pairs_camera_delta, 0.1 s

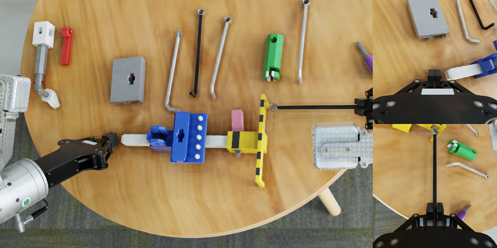R 226 -22 684, -24 -21 95, -6 -97 -23, 5. L -112 24 797, 62 -34 71, 78 15 -61, 0. Camera 715, -29 -29 -91

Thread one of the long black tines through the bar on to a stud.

R: position x=-3 y=-2 z=+1 rotation rx=-0.8 ry=+2.2 rz=+0.7 grip=-5 | L: position x=+6 y=+0 z=-2 rotation rx=+0.1 ry=+0.1 rz=+0.1
